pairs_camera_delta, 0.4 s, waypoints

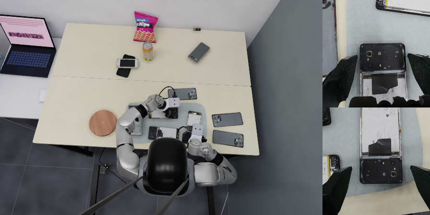R 164 143 980, 8 -25 97, 99 16 -5, 81. L 65 17 1036, 58 29 76, 0 93 -36, 70. Camera 1009, 1 -34 -94

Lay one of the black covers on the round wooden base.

R: position x=+0 y=+0 z=+0 rotation rx=+0.0 ry=-0.1 rz=+0.0 grip=+1 | L: position x=-1 y=+5 z=+11 rotation rx=-0.3 ry=-0.2 rz=-0.1 grip=-1
